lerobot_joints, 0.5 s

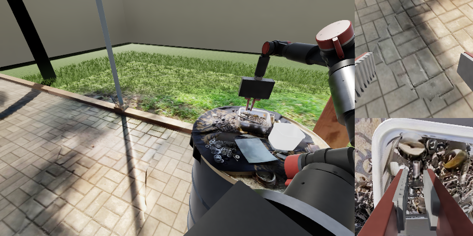R joints 41 38 -75 -37 136 87 21, 393 -772 79, 0 0 -100, -81 -59 0, 13. L joints -89 -97 87 -56 36 7 -27, 547 406 -423, 74 3 -67, 1 -100 -3, 70. Torso joints 506. Base. Head -40 33. Camera 91 -31 483, 64 -53 -56, -63 -77 1
{"right_j1.pos": 40.6, "right_j2.pos": 37.8, "right_j3.pos": -75.4, "right_j4.pos": -37.1, "right_j5.pos": 136.4, "right_j6.pos": 86.9, "right_j7.pos": 21.2, "right_grip.pos": 18, "left_j1.pos": -88.5, "left_j2.pos": -97.3, "left_j3.pos": 87.3, "left_j4.pos": -55.7, "left_j5.pos": 35.9, "left_j6.pos": 7.1, "left_j7.pos": -27.2, "left_grip.pos": 100, "t1.pos": 506.2, "forward.pos": 0.0, "left.pos": 0.0, "turn_left.pos": 0.0, "pan.pos": -40.1, "tilt.pos": 33.1}

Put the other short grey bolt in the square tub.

{"right_j1.pos": 39.8, "right_j2.pos": 37.2, "right_j3.pos": -75.4, "right_j4.pos": -37.7, "right_j5.pos": 136.4, "right_j6.pos": 85.9, "right_j7.pos": 21.4, "right_grip.pos": 0, "left_j1.pos": -88.5, "left_j2.pos": -97.3, "left_j3.pos": 87.3, "left_j4.pos": -55.7, "left_j5.pos": 35.9, "left_j6.pos": 7.1, "left_j7.pos": -27.2, "left_grip.pos": 100, "t1.pos": 506.2, "forward.pos": 0.0, "left.pos": 0.0, "turn_left.pos": 0.0, "pan.pos": -40.1, "tilt.pos": 33.1}
